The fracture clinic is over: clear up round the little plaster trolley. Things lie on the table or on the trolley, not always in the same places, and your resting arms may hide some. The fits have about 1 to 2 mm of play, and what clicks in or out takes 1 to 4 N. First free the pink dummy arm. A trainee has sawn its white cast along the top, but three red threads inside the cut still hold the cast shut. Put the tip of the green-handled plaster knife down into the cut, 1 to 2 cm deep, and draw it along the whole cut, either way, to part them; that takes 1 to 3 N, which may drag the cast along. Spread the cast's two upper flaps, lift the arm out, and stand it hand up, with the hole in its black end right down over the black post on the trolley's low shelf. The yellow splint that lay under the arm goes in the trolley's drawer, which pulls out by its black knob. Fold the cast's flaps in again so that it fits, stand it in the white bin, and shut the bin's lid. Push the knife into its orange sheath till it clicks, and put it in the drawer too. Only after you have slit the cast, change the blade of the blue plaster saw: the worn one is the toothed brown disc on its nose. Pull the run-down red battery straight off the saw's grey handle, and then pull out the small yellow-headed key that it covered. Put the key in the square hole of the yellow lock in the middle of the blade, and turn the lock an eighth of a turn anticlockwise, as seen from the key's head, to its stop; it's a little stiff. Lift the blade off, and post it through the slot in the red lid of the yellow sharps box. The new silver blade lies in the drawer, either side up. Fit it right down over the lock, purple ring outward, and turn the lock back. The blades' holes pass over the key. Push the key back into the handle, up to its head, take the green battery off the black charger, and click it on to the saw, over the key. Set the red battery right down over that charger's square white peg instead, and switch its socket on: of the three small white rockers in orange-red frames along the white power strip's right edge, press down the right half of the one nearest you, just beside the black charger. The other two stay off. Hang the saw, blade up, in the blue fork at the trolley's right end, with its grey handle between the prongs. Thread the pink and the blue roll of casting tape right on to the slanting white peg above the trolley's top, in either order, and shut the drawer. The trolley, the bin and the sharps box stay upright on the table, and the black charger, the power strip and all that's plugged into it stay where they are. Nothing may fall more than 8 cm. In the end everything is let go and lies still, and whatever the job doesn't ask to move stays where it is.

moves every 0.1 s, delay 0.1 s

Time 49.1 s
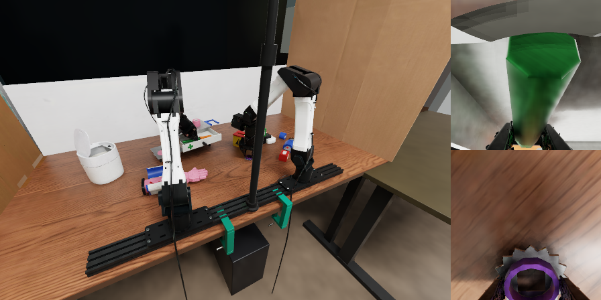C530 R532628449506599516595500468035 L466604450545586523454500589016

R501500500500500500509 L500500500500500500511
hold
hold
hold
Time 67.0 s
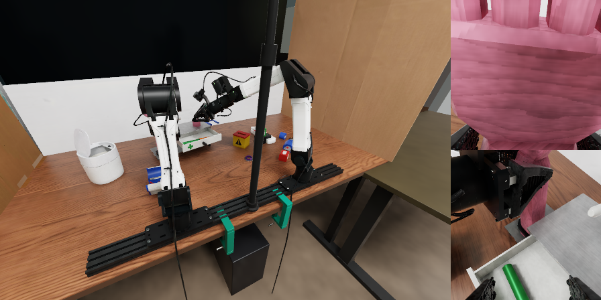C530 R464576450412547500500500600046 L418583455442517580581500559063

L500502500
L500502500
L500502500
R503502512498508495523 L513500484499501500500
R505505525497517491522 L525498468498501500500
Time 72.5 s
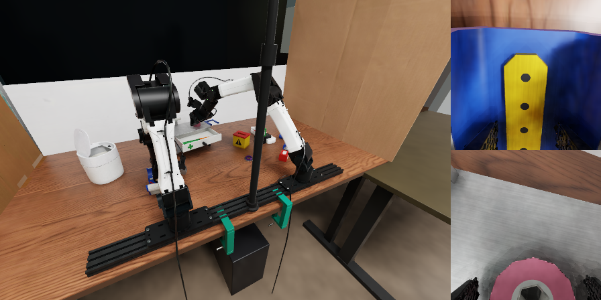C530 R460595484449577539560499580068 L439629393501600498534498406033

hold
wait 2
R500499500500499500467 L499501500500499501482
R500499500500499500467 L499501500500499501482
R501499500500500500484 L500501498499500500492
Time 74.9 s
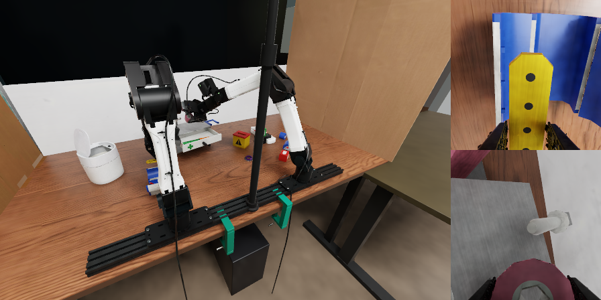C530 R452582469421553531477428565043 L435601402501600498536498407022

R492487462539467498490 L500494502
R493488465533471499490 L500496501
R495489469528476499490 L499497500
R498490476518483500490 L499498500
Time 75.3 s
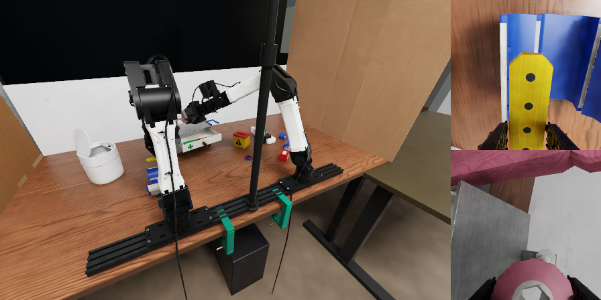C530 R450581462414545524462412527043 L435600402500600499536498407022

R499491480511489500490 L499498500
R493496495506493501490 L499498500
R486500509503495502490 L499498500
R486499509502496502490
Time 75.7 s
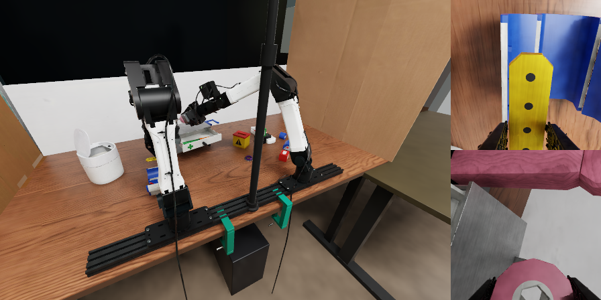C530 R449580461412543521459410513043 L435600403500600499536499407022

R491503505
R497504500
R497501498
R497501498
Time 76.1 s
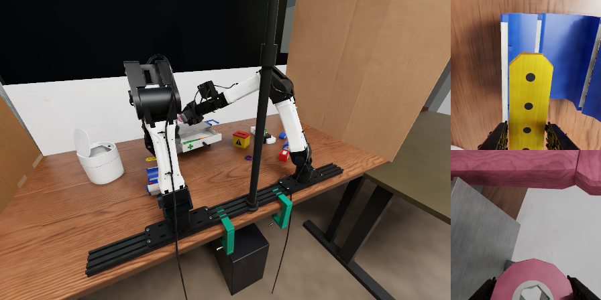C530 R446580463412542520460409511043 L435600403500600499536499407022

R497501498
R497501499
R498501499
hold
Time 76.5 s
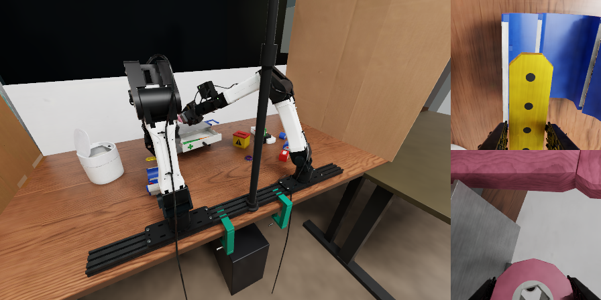C530 R446581462411542519460409511043 L435599403500600499536499407022

hold
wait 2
R498501503
R496503506
R497503505
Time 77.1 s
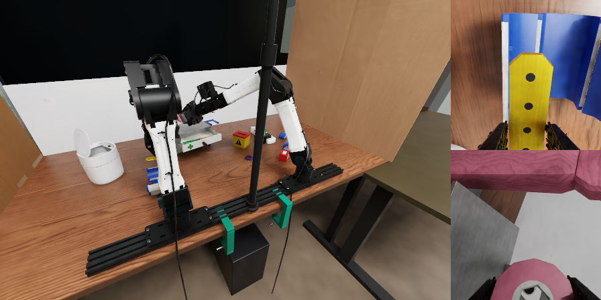C530 R445581462411541518460409511043 L435599403500600499536499407022

R499503503
hold
hold
hold
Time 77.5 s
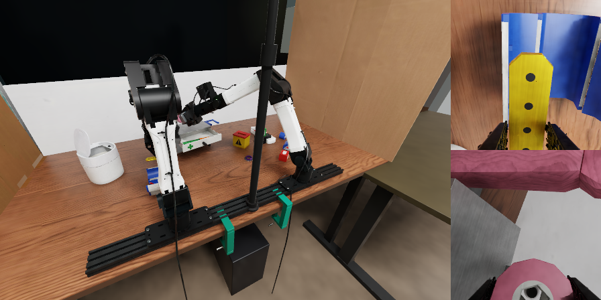C530 R444582463411541518460409511043 L435599403500600499536499407022

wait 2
R500500502
R499501503
R498501503
R498502503
R498502503
R499502503
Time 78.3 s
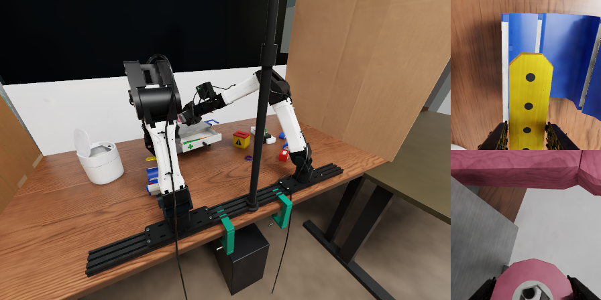C530 R444582464411541519460409511043 L435599403500600499536499407022

R499501503
R499500503
R493504510
R488507518
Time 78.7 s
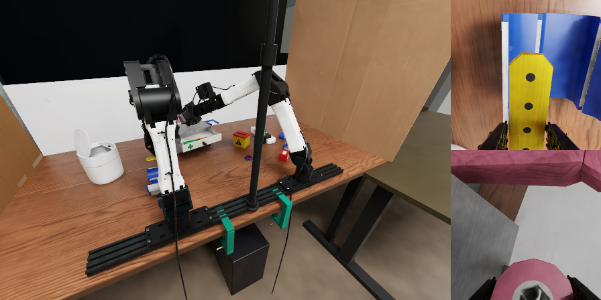C530 R443582466411541519460409511043 L435599403500600499536499407022

R485509523
R484509523501500499490
R484509522
R484509522
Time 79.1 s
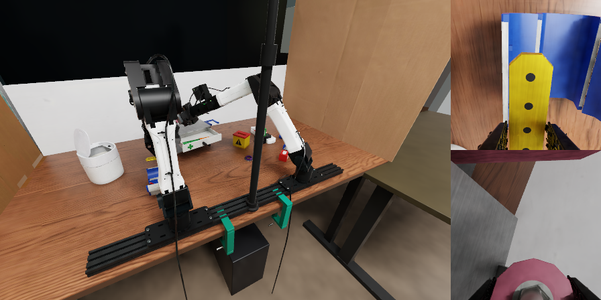C530 R437586473411541519460409511043 L435599403500600499536499407022

R490505514
R496502505
hold
hold
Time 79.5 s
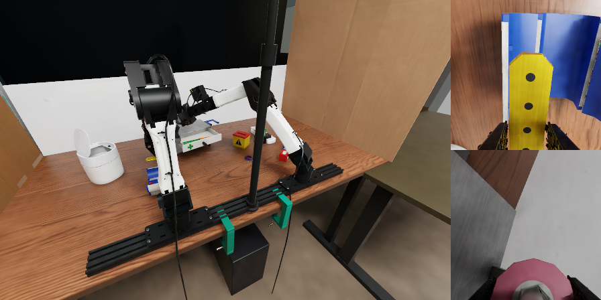C530 R434588478411542519460409510043 L435599403500600499536499407022

hold
R500500501500501500519
R500500501500501500519
R500501500500501500513
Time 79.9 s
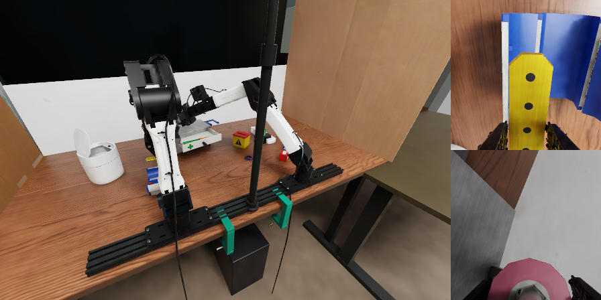C530 R434587478411541519460409510054 L435599403500600499536499407022

R501503500
R501503500
R501503500
R507499497
R514494494
R523490492
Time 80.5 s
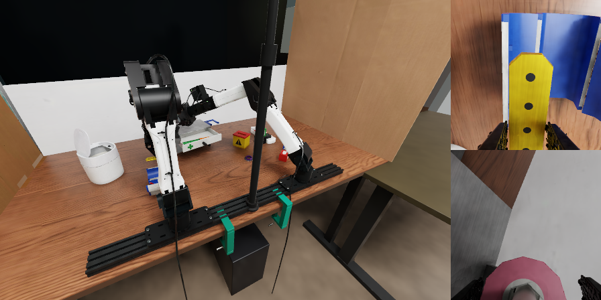C530 R434588478411542519460409510061 L435599403500600499536499407022

R528476492
R541469490500501501500
R549467489499500502500
R558471482488504508500 L508493515501498501500
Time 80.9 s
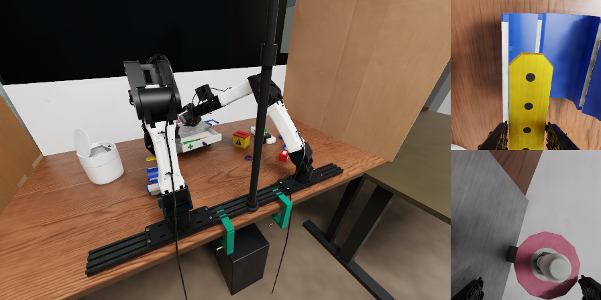C530 R444587476413544521458410513061 L435599403500600499536499407022

R561475477478508514500 L515486531503496502500
R561484470467510516500 L523482549506493502500
R559491467460511518500 L526487555505489501500
R559493466457511519500 L529495557504486501500
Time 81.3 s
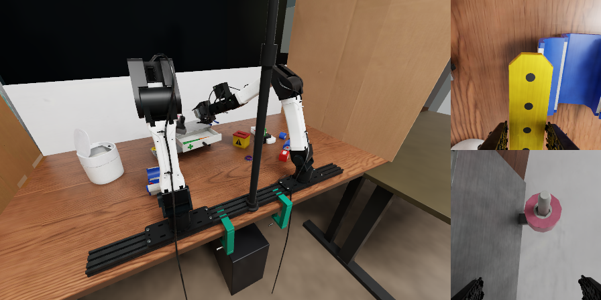C530 R463581472410536523471410532061 L440592414496600507535508407022

R560495466454511519500 L529499559504484501500
R560495465453510519500 L529504560504484502500
R560494465453509519500 L527508561504483502500
R561496464452507519500 L527516560504483502500
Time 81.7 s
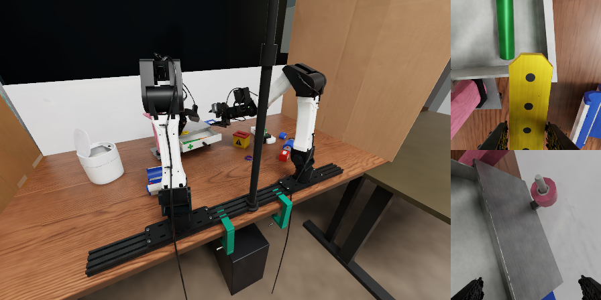C530 R484581464407528524495426568061 L451588435493599515542517411022

R561497463452506519500 L526521560504483502500
R561498462452505519500 L521523550503485502500
R561499460452503519500 L515522541503487502500
R550499464458501517500 L506517524501490502500
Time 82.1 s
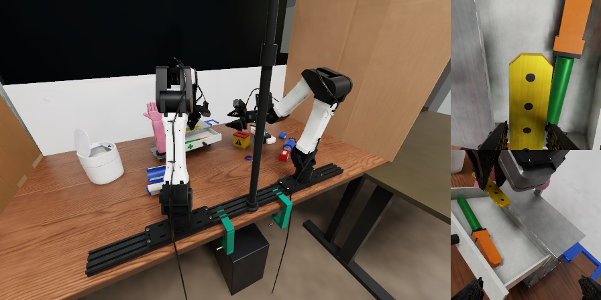C530 R506580457405520525516462591061 L461590454490598520551522417022

R538500468464498514500 L501514513500493501500
R520501475475496509500 L498528506499495501500
R509501481484496505500 L498543504498496501500
R502502485491496503500 L499549498496497501500
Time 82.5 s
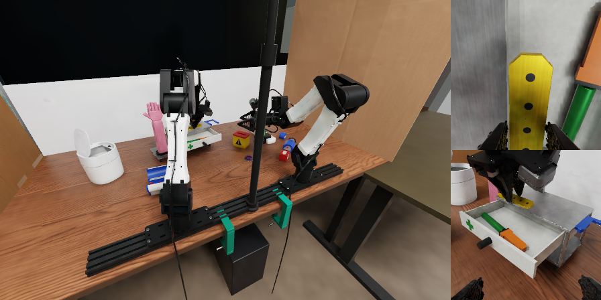C530 R518579451404515523522493597061 L461592460488596524555527421022

R502504488494497502500 L500544494494498500500
R502505490495498501500 L500534495495498500500
R502505491496498500500 L500528496495498500500
R502503494 L500525495495498500500
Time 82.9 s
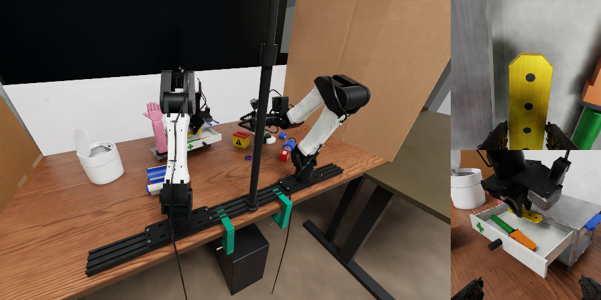C530 R518579449403514520520499598061 L461599460488596524556527421022

R501501496 L501523495495498500500
R501502498 L500523495495498500500
L500523496495498500500
L500523496495498500500
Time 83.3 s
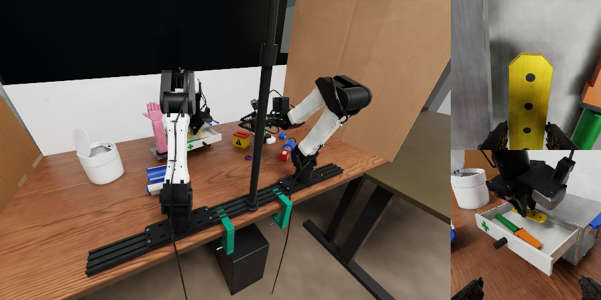C530 R518579448403514519519500598061 L461600460488596524556526422022

L500520496496499500500
L501513497497499500500
L501505499
hold
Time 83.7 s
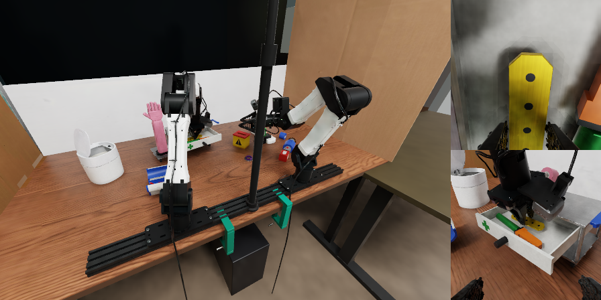C530 R518579448403515519519500598061 L461606458488597520557523421022

hold
hold
hold
L499499500500500500514
L500499500500500500510
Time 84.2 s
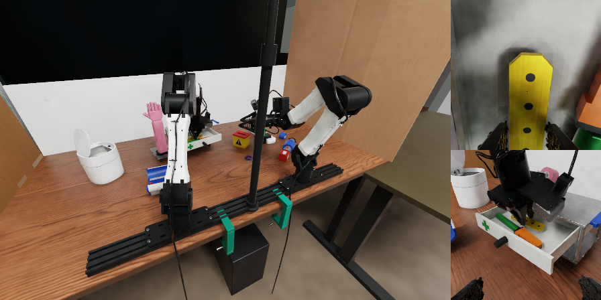C530 R518579448403515519519500598061 L461606458487597519557523421024

L500499501500500500505
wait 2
L500498501
L500488504503500500500
L500478508505500500500
L500469508505500500500
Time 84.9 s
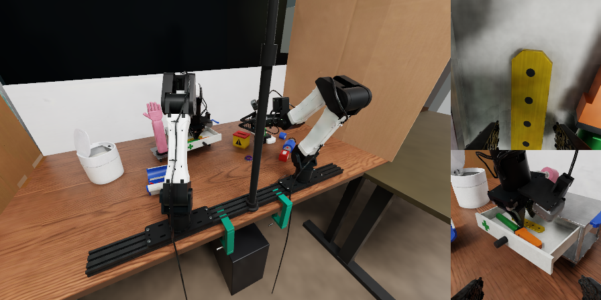C530 R518579448403515519519500598061 L461605459487597520557523421032

L499464505504500500500
L494461490501497499500
L489458476499494498500
L479457465502482495500
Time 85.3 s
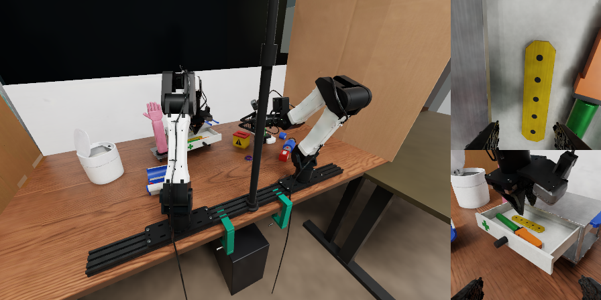C530 R518579448403515519519500598061 L461598457487598517558521421032

L467451462507471493500
L465457461508461491469
L471472461506457489469
L480488465504455488490
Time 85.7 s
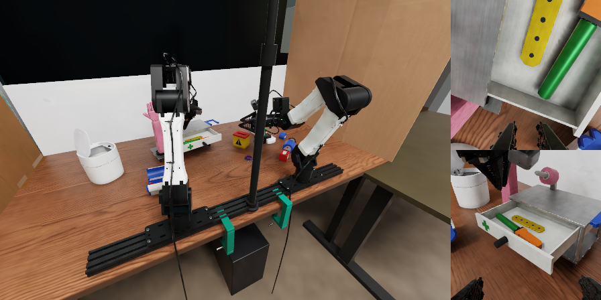C530 R518579448403515519519500598061 L451587445487598515579519441006

L483495467503454487500
L485496470503453487500
L486496473504452488500
L488497474504451488500
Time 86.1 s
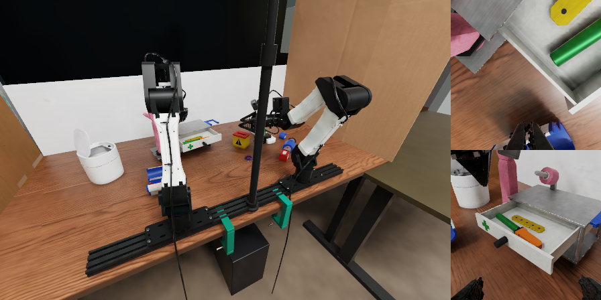C530 R518579448403515519519500598061 L444588436491599509598511483000

L489498475504451489500
L489499476504451489500
L489500478503451490500
L490502481503451491500
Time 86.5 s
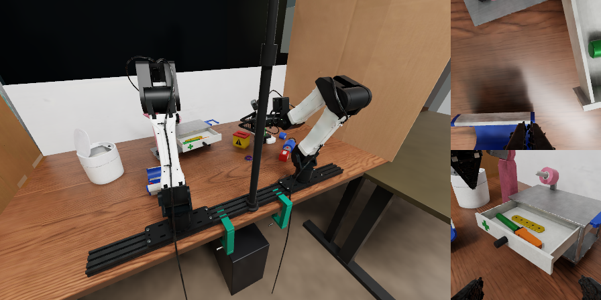C530 R518579448403515519519500598061 L439591429496600504595502531000

L491503482503450491500
L491504482503450492500
L490503482503450492500
L491504483502450492500
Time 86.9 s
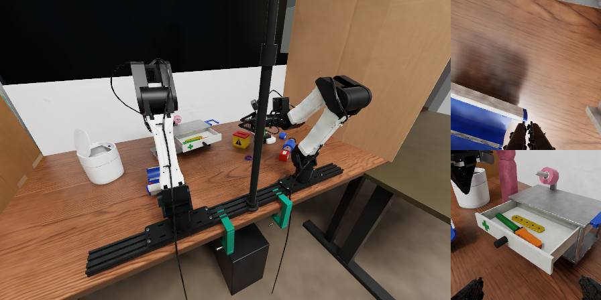C530 R518579448403515519519500598061 L434596423501600502569498572000

L492505483502451492500
L493507484501451493500
L493508484500451493500
L493508485500450493500
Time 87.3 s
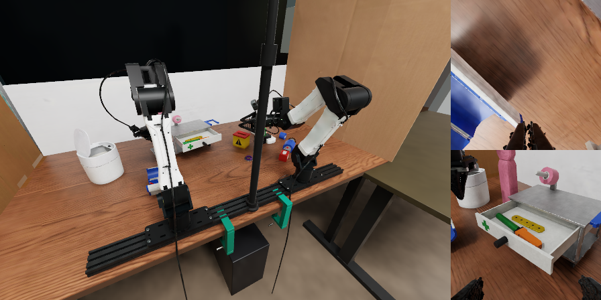C530 R518579448403515519519500598061 L431601418507600501527497596000

L492509485500450493500
L494506487500457494500
L496504489500464494500
L500511494501477496500
